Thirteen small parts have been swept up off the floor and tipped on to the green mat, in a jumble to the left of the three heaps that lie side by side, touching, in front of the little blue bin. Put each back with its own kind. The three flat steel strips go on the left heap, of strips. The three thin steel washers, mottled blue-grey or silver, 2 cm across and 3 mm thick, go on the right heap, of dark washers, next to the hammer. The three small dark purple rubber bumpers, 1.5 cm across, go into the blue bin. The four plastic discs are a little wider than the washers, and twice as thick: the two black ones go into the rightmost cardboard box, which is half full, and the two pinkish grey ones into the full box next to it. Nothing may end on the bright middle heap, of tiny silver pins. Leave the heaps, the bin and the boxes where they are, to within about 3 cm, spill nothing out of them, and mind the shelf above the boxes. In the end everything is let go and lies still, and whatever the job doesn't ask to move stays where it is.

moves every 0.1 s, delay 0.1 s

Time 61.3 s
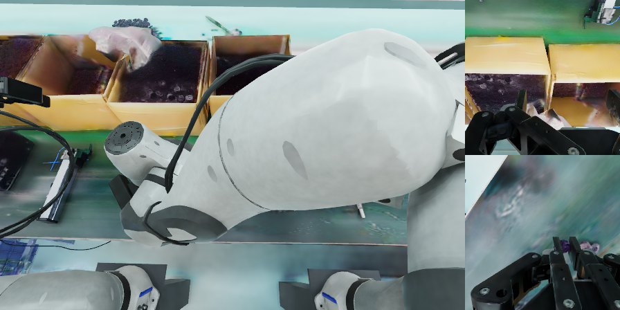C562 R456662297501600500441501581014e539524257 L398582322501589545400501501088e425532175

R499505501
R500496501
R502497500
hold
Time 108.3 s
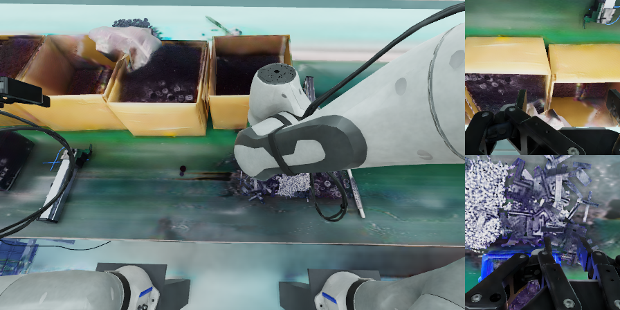C562 R519654326500600500400500503033e565512251 L398582322501589545400501501088e425532175

hold
R494500503e497501503
R476501508500501499500e488505511
R451504514500503498500e475512522
R427508516500504498500e463519530
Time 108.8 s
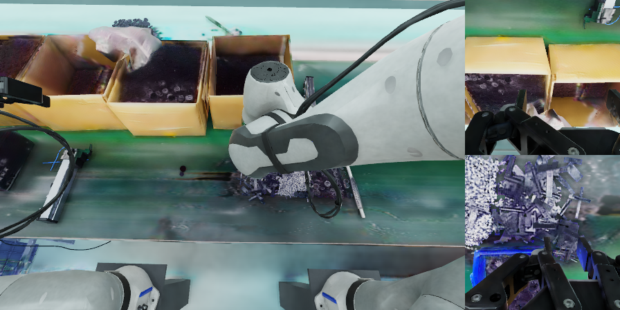C562 R509654329500600501400500505033e560515254 L398582322501589545400501501088e425532175

R415512513500504499500e457525531
R410515505500505500500e456530528
R412517497499506500500e457532523
R422517491499505500500e462531518
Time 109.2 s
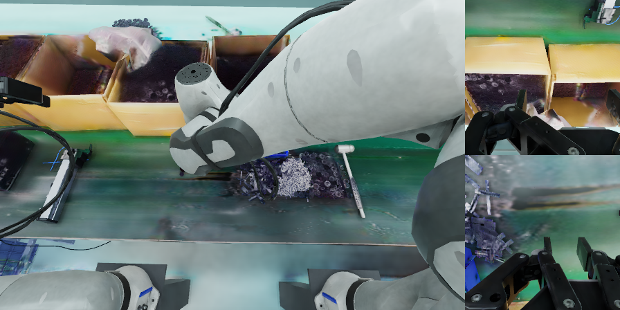C562 R469661330500600501401500513033e543526265 L398582322501589545400501501088e425532175

R440513491499504500500e470526512
R465508493e483516507
R488503498e494506503
hold
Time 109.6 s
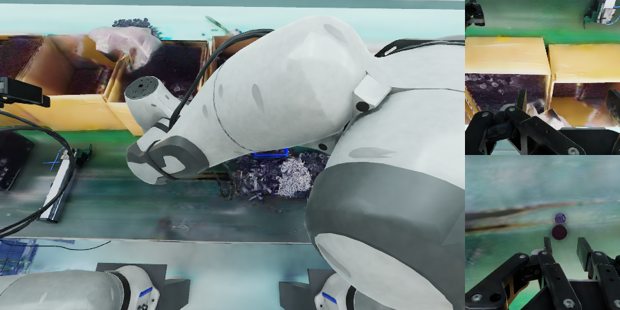C562 R456664328500600500401500515033e535533268 L398582322501589545400501501088e425532175

hold
hold
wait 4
R500515500
R500530500
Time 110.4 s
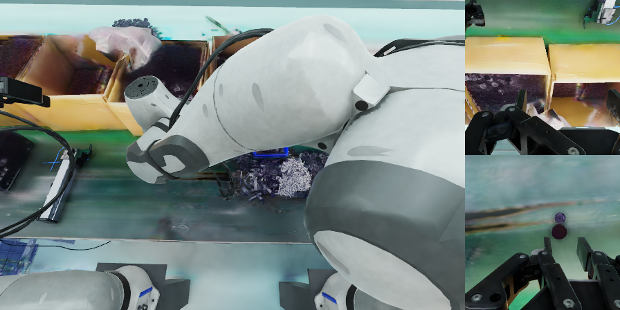C562 R456665328501600500401501515033e534534269 L398582322501589545400501501088e425532175

R499529502
R499516503
R499503502
R500504500
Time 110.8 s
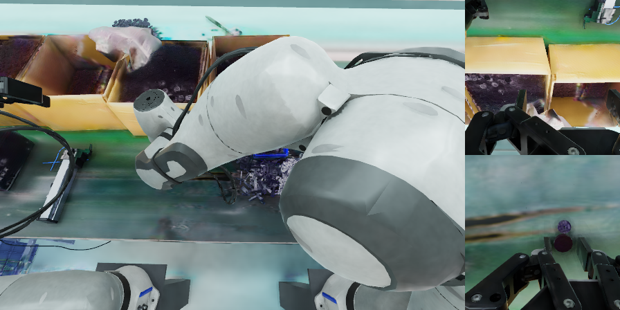C562 R456673328500600500401500515033e531537271 L398582322501589545400501501088e425532175

R500507500
R499504501500501500467
R499501501500501500467
R499500501500500500469
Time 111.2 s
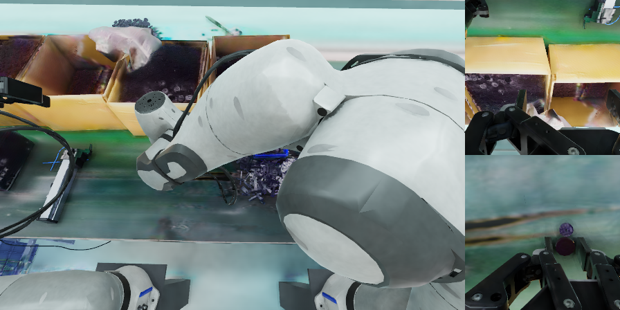C562 R456675328500600500401500516022e531538271 L398582322501589545400501501088e425532175

R500500501500500500479
R500501501500500500480
R499501501500500500480
R499500500
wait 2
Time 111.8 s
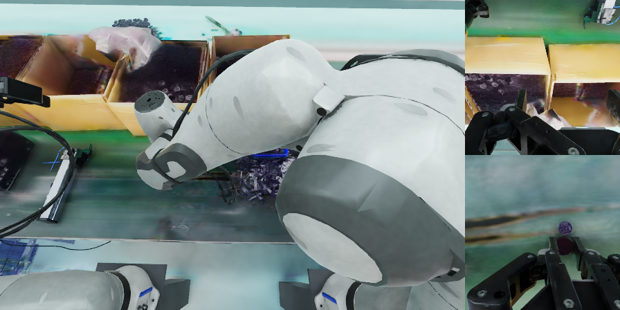C562 R456675328500600500401500516021e532537271 L398582322501589545400501501088e425532175

hold
R500478500
R500456500
R501462499
R502488497
R501511499
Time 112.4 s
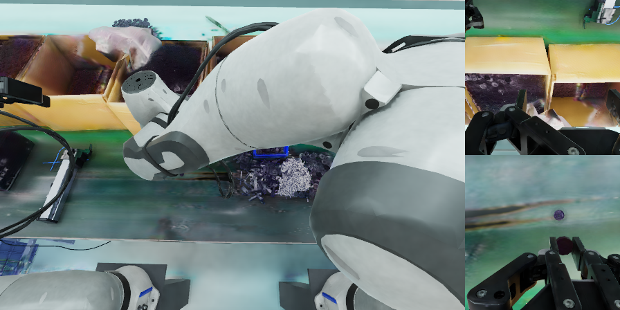C562 R456662328501600499401501516021e535532268 L398582322501589545400501501088e425532175

R499505501
R500496501
hold
R500503499
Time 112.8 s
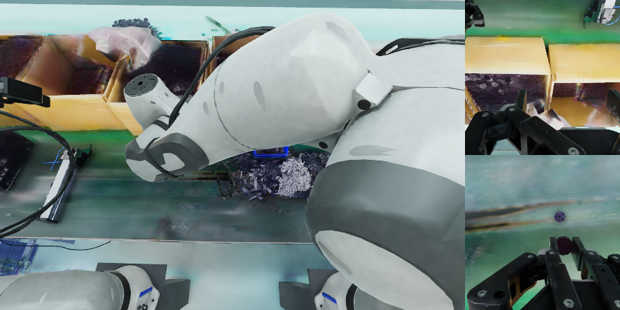C562 R456663328501600499401501516021e535533268 L398582322501589545400501501088e425532175

hold
hold
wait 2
R514485513507497501490
R528471526513494501490
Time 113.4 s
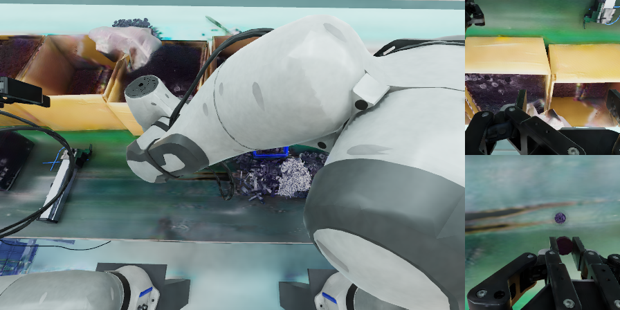C562 R457662330500600503401499514021e537530267 L398582322501589545400501501088e425532175

R539462531516492500490
R535465527514492500490
R532468528515492500490
R534468529515493500490
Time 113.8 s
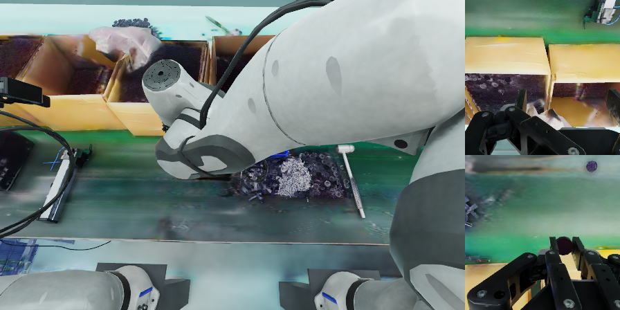C562 R471647343498597525400497501021e546522260 L398582322501589545400501501088e425532175

R534466529515493500490
R533466529515492501490
R533466529515492501490
R535466528515493501490
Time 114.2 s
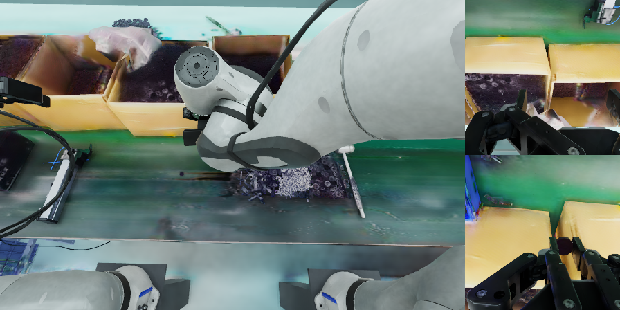C562 R485632356493589545401497489021e556516255 L398582322501589545400501501088e425532175

R529473524512495500490
R523480520509496500490
R520490519506497500490
R522492521505498501490
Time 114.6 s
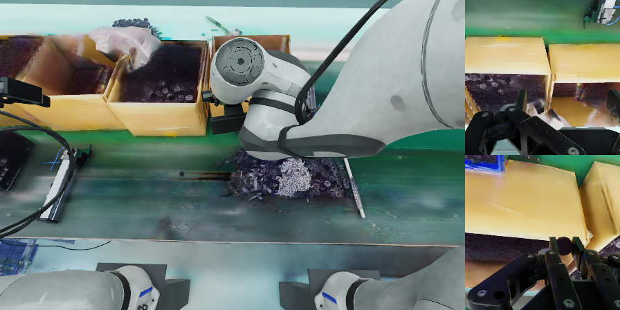C562 R496623365489582556402500482021e562513253 L398582322501589545400501501088e425532175

R525497521503499500490
R523501520502499500490
R522505521
R522506523
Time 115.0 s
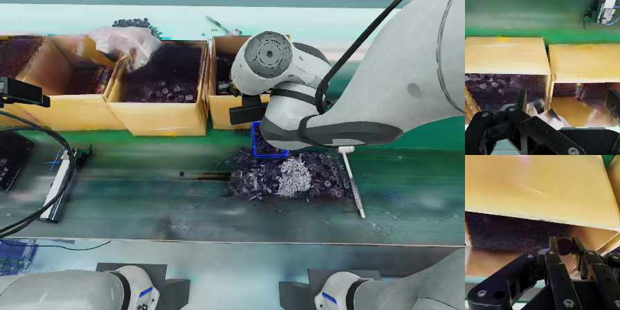C562 R506623374489580559402500481021e564514256 L398582322501589545400501501088e425532175

R522507524
R520506523
R517510525
R514512526
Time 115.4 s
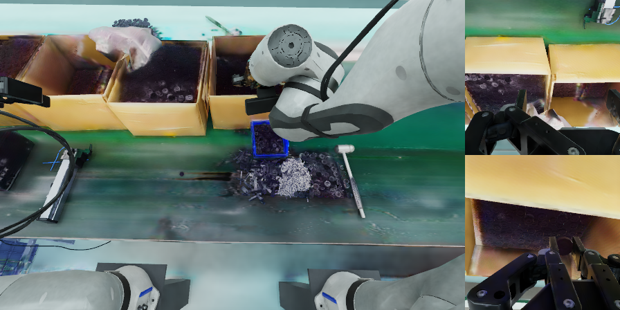C562 R515626383489580559402500481021e562517262 L398582322501589545400501501088e425532175

R505516527501500501490
R500517527502500501490
R498520527
R499520527
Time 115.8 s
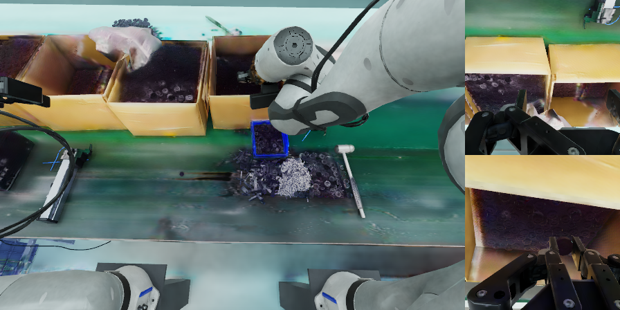C562 R517633394488579560402500481021e560522271 L398582322501589545400501501088e425532175

R499522524498500499490
R499525521495500499490
R500527514488500498490
R499528507484500497490
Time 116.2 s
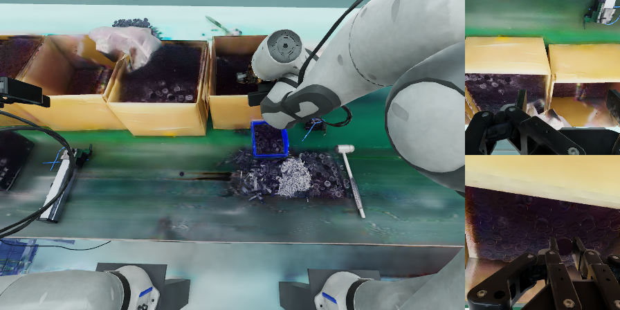C562 R517645402490586551402500481021e561530282 L398582322501589545400501501088e425532175

R498524498481500497490
R497522494482499497490
R498512495489499498514
R500502501497500500507
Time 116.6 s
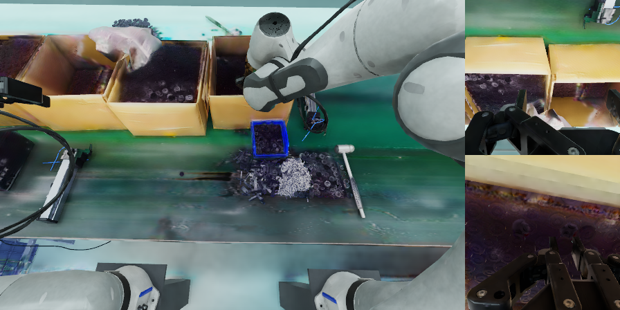C562 R517652400493594533402500480021e565534287 L398582322501589545400501501088e425532175

R499499499500500500507
hold
R500491503507500501500
R500484507515500503500
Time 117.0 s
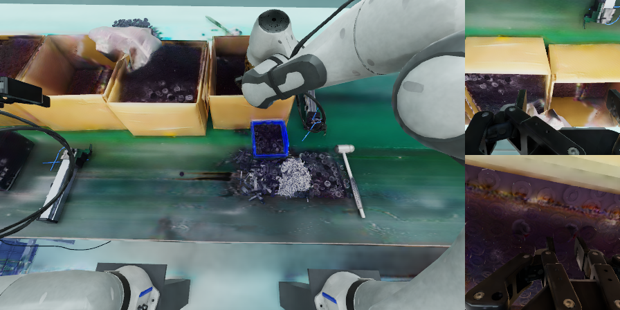C562 R516651401493593536402500480028e565533286 L398582322501589545400501501088e425532175

R501477502519500504500
R501475497518500503500
R501465484513501502500
R501461470509501502500
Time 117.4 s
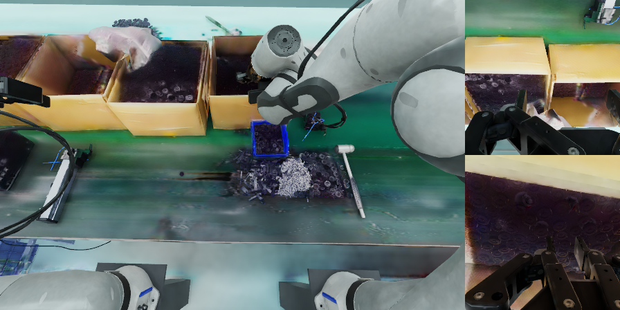C562 R516637399488580559402500480028e562525276 L398582322501589545400501501088e425532175

R503462458503501500500
R504466456499501499500
R502475461496500499500
R502479466496500499500
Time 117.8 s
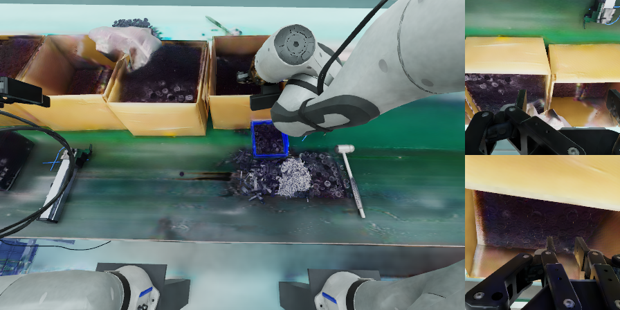C562 R516625384488580559402500481028e564517262 L398582322501589545400501501088e425532175

R503487470497500499500
R502487471497500499500
R501492483
R501494485
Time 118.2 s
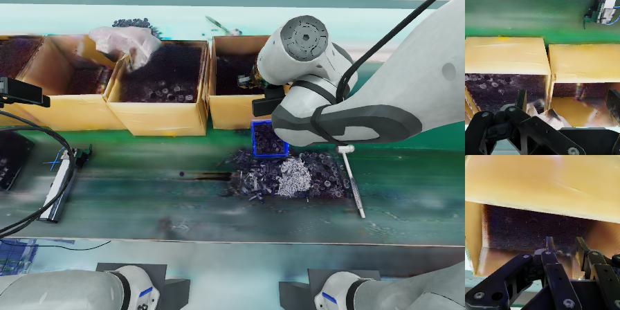C562 R517619372489582556402500480028e570511250 L398582322501589545400501501088e425532175

R500495485
R501493481499500500500
R502494488
R501497493
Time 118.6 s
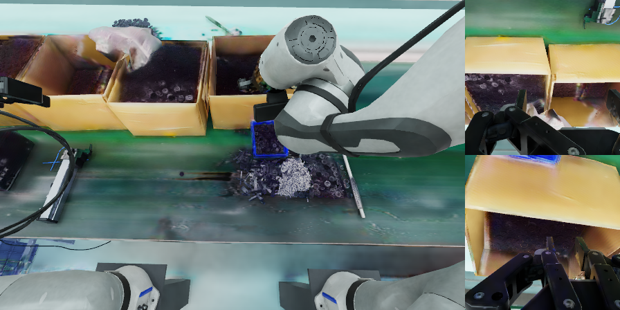C562 R517617367489583555402500480028e572510246 L398582322501589545400501501088e425532175

R499497493499500500500
R500495491
R501495491
R501497492499500500500
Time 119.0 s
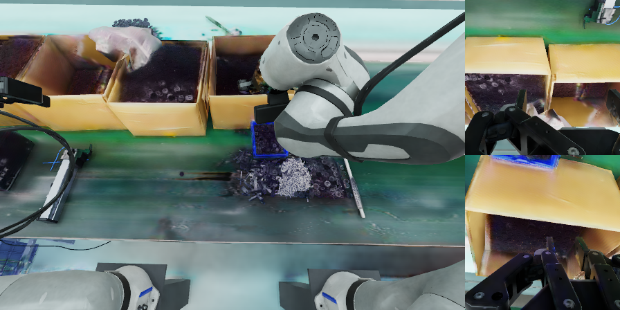C562 R517615364489583555402500480028e574509243 L398582322501589545400501501088e425532175

R500498493
R500496493
R501497495499500500500
R501499497
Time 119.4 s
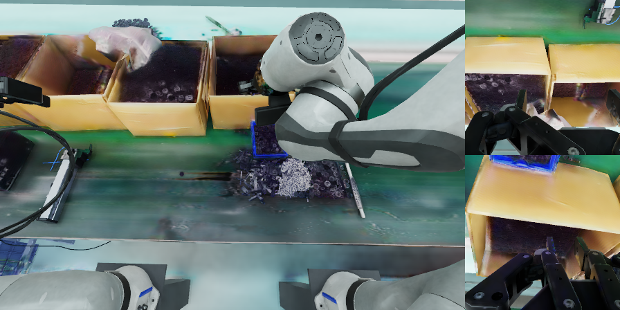C562 R517614362489583554402500480028e575509241 L398582322501589545400501501088e425532175

hold
hold
hold
R494504500498501499500e496501505
R476516499494502498500e484503516
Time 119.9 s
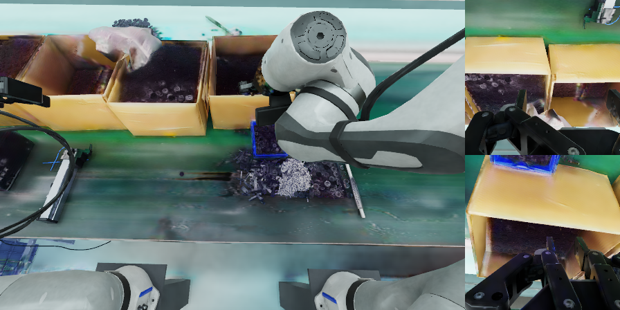C562 R517615361489584553402500480028e573510243 L398582322501589545400501501088e425532175

R450533496489503498500e468509532
R426551488485503497500e453516544
R414564473481504497500e446525547
R408570453478504497500e443532542
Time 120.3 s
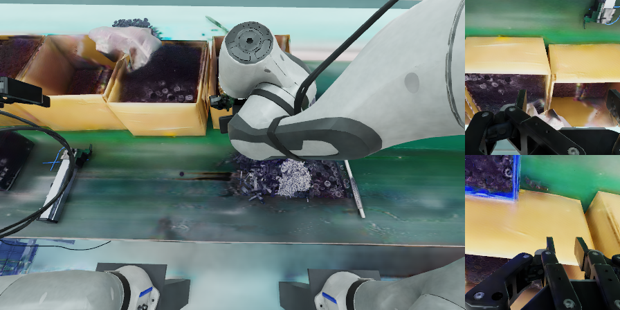C562 R490635354495594535401500485028e559516255 L398582322501589545400501501088e425532175

R410569437476503497500e446536536
R424561433478503497500e453537528
R442547440482503498500e464531519
R467527461488502499500e479520510
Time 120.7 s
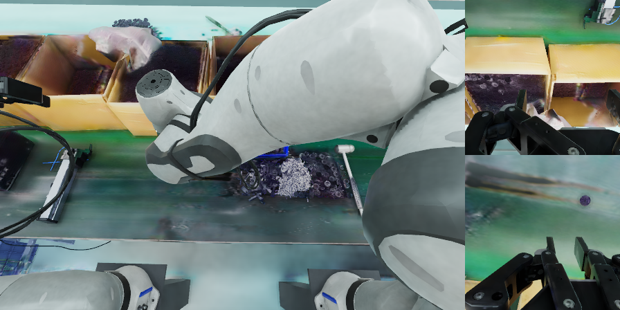C562 R458661326500600504401500489028e540528266 L398582322501589545400501501088e425532175

R489508487495501500500e494507504
R500498501
R501498501
hold
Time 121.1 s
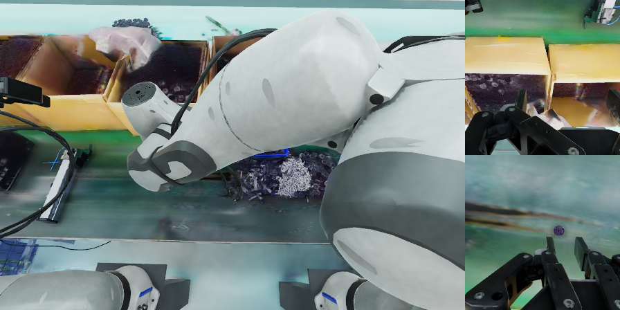C562 R455664323500600500401500489028e536532268 L398582322501589545400501501088e425532175

hold
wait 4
R501515501
R501530501
R499530502
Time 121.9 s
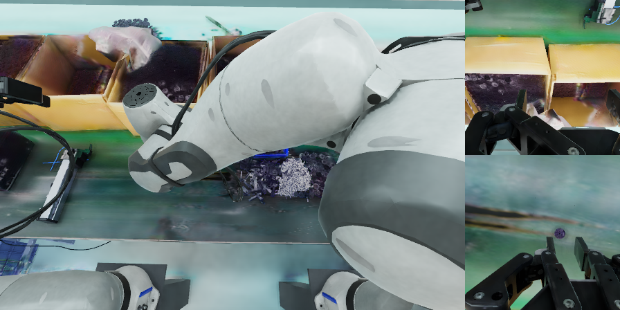C562 R456669322500600499401500490028e536533269 L398582322501589545400501501088e425532175

R498517502
R499504502
R500505501
R500507501
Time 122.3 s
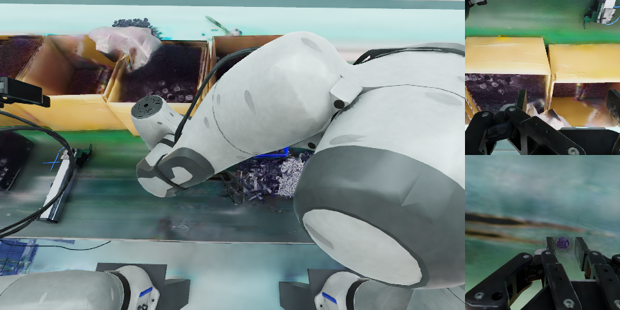C562 R456674323500600499401500490028e534536272 L398582322501589545400501501088e425532175

R499504501501500500473
R499501501501500500473
R500501501501500500475
R500501501500500499484
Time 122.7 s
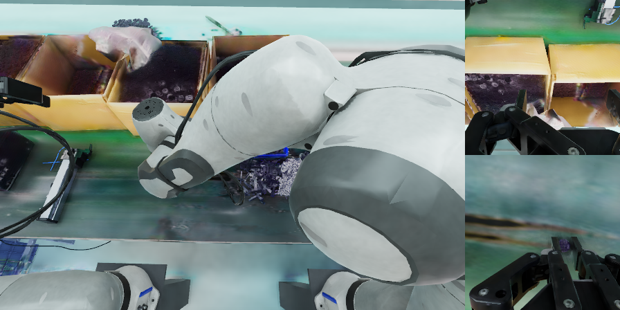C562 R455675323499600499401499490013e533537272 L398582322501589545400501501088e425532175

R500501501500500499487
R500500501500500500487
R499501501500500500487
hold
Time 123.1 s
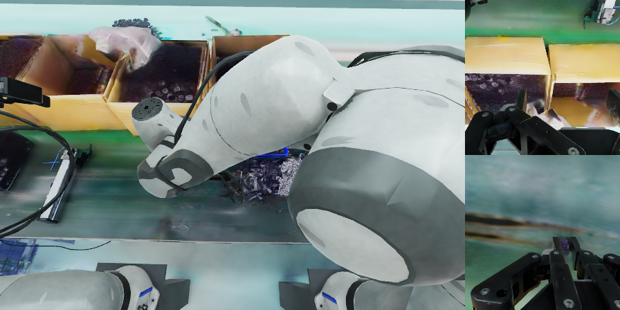C562 R455675323500600500401500490013e533537272 L398582322501589545400501501088e425532175

hold
hold
hold
R500483500
R500465500
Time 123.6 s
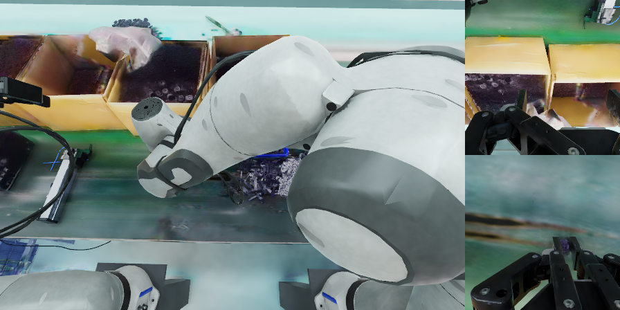C562 R455674323500600500401500490013e534535271 L398582322501589545400501501088e425532175

R501451499
R502453497
R501478498
R500495498
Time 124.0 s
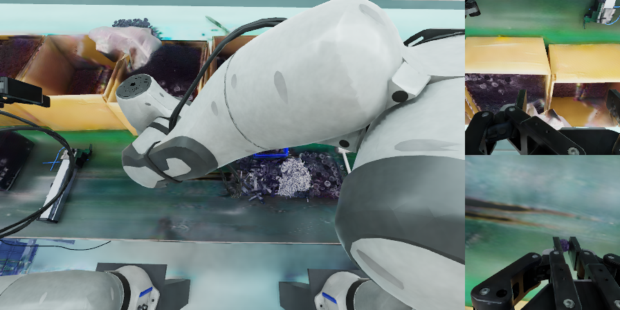C562 R455657323501600500401501490013e538529267 L398582322501589545400501501088e425532175

R500503499
hold
R500497500
R500498499
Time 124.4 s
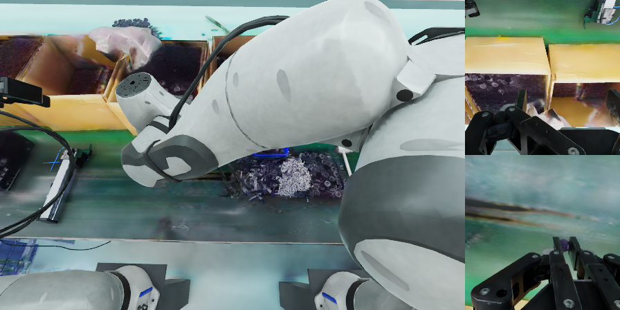C562 R455658323501600500401500490013e538529267 L398582322501589545400501501088e425532175

hold
hold
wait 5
R515499513501502500490e506496501
R555498543503509501490e522489503
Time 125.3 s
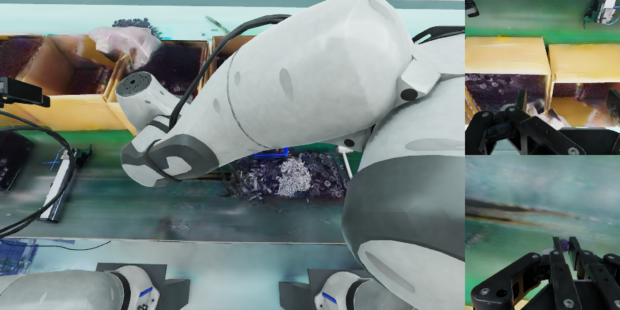C562 R460657327500600500400500493013e544526267 L398582322501589545400501501088e425532175

R608496573506516502490e542479503
R647495577507520502490e555474498
R653494554507520501490e553475490
R628494528506517501490e542481485
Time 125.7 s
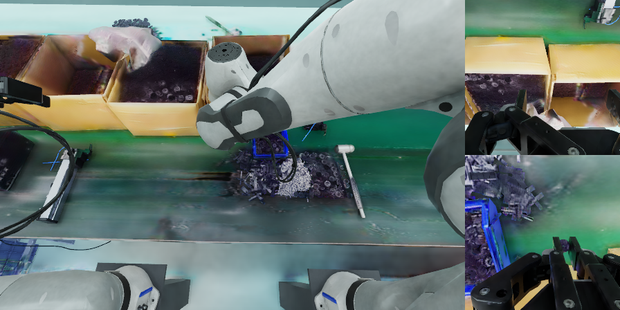C562 R512655353500600508402499519013e557521267 L398582322501589545400501501088e425532175

R580497510504511501490e525488487
R527499501502504501490e508496495
R496501500
R494500501
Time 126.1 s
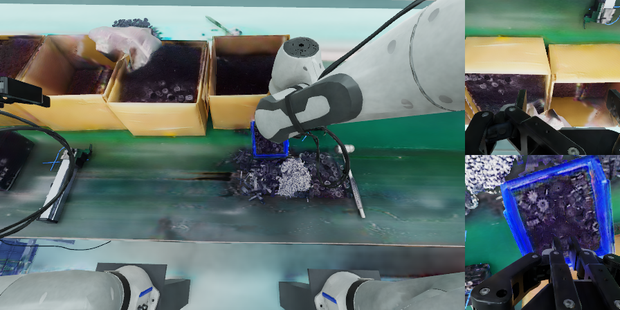C562 R532654355500599512404497528013e566517263 L398582322501589545400501501088e425532175

R501501502
hold
hold
hold
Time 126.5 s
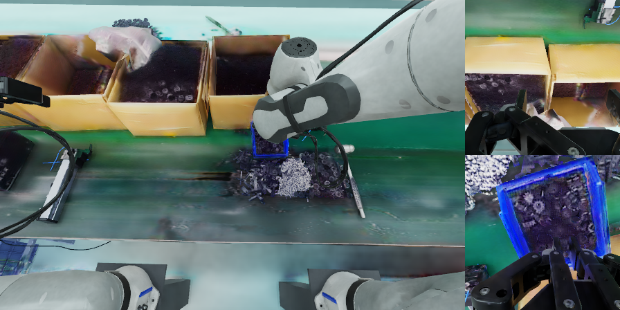C562 R532654355500599512404497528013e565517264 L398582322501589545400501501088e425532175

R500512501
R500520500
R500524501
R500512501
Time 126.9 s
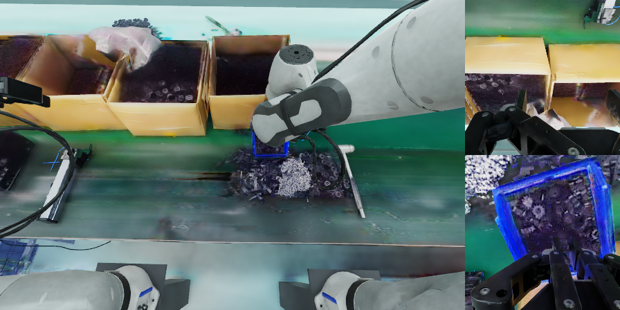C562 R532661355500599512404497528013e564518266 L398582322501589545400501501088e425532175

R500500501500500500527
R500496500500500500527
R501498499500500499527
R500499499500500500518
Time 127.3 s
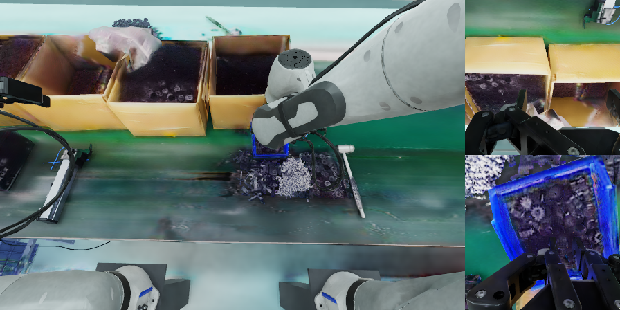C562 R532661356500599512404497528035e564519267 L398582322501589545400501501088e425532175

R500486499500500500510
R501472500
R501477498
R501493498
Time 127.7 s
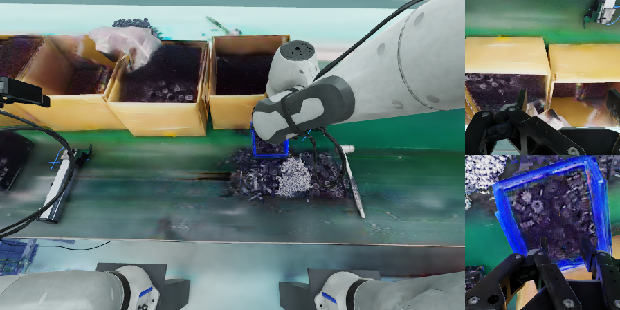C562 R532653356500599512404497528041e565517264 L398582322501589545400501501088e425532175

R499506499
R499502501
R500498500
hold
